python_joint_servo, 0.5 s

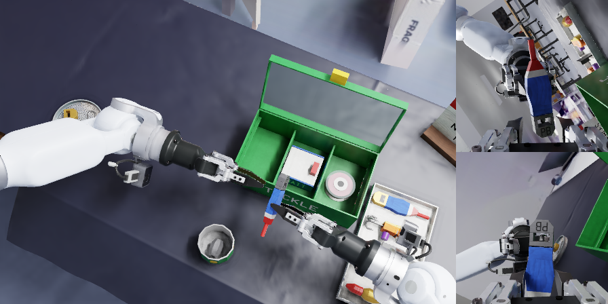R joints -20 37 -43 91 104 -23 -43, 441 -1 146, 17 98 -6, 46 -14 -88, 32. L joints -2 -39 69 -73 74 -20 -67, 466 48 160, 0 -100 0, 51 0 -86, 37. Camera 170 -13 1026, 35 15 -92, 38 -92 0
right.servo_j([-0.341, 0.639, -0.749, 1.588, 1.813, -0.405, -0.756])
right.gripper.move(0.032)
left.servo_j([-0.034, -0.683, 1.207, -1.272, 1.287, -0.341, -1.178])
left.gripper.move(0.037)

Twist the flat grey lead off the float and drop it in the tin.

right.servo_j([-0.393, 0.681, -0.761, 1.477, 1.744, -0.330, -0.988])
right.gripper.move(0.020)
left.servo_j([-0.005, -0.687, 1.159, -1.279, 1.304, -0.354, -1.165])
left.gripper.move(0.038)
